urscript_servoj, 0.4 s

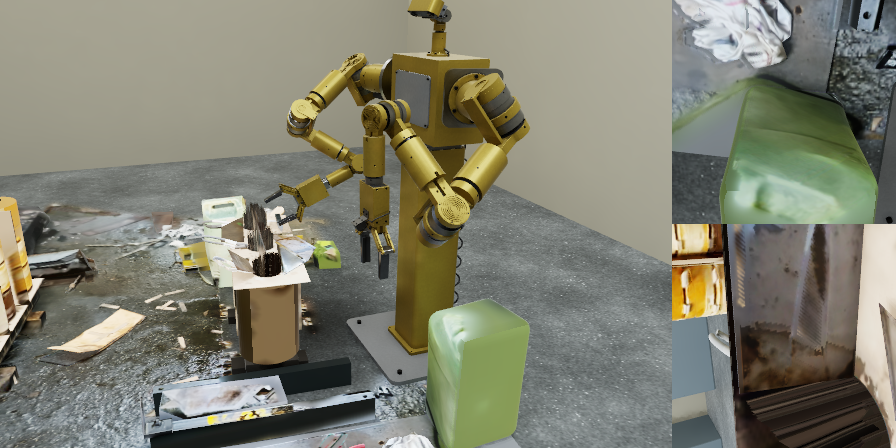R joints -33 97 -48 -99 22 121 -113, 419 -342 450, 88 -15 -45, -45 6 -89, 90. L joints 37 53 -62 -111 -70 135 -66, 359 476 558, -2 1 -100, 1 -100 -1, 91. Camera 896 1678 1161, -32 -88 -34, -94 34 0
servoj([-0.5804, 1.6905, -0.8406, -1.7334, 0.3920, 2.1139, -1.9781]) # right
rq_move(2) # right
servoj([0.6410, 0.9306, -1.0852, -1.9292, -1.2172, 2.3514, -1.1446]) # left
rq_move(0) # left

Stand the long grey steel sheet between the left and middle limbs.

servoj([-0.1902, 1.5225, -0.4491, -1.8858, 0.7945, 1.6457, -2.3839]) # right
rq_move(0) # right
servoj([0.6432, 0.9343, -1.0832, -1.9307, -1.2157, 2.3498, -1.1496]) # left
